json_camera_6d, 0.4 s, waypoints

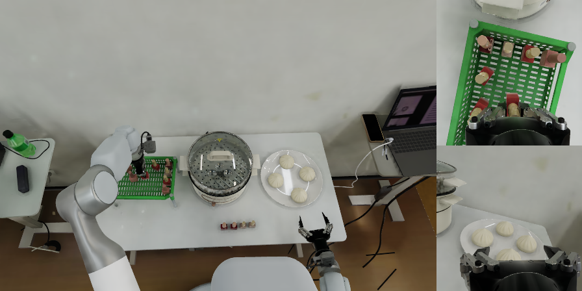R 395 294 1188, -2 -67 75, 97 -21 -16, 90. L -329 129 1254, -1 50 87, 19 85 -49, 21. Camera 1348, 1 -49 -87
{"right": {"position": [0.395, 0.294, 1.188], "rotation": [-0.260, -0.717, -0.647, 0.965, -0.206, -0.161], "gripper": 0.090}, "left": {"position": [-0.329, 0.129, 1.254], "rotation": [0.983, -0.155, 0.102, 0.186, 0.852, -0.490], "gripper": 0.021}}

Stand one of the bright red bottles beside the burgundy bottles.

{"right": {"position": [0.395, 0.294, 1.188], "rotation": [-0.260, -0.717, -0.647, 0.965, -0.206, -0.161], "gripper": 0.090}, "left": {"position": [-0.302, 0.107, 1.186], "rotation": [0.981, -0.163, 0.103, 0.192, 0.859, -0.475], "gripper": 0.017}}
